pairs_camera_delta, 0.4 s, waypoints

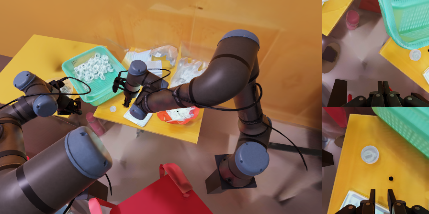R -195 -16 1090, -33 50 80, 14 -81 57, 22. L -410 26 969, 29 39 88, 87 -49 -7, 4. Camera 964, -1 -52 -86

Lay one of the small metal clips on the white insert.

R: position x=+36 y=-2 z=+4 rotation rx=-1.0 ry=+23.5 rz=+1.1 grip=-1 | L: position x=+0 y=+0 z=+0 rotation rx=-0.1 ry=+0.0 rz=+0.0 grip=+1
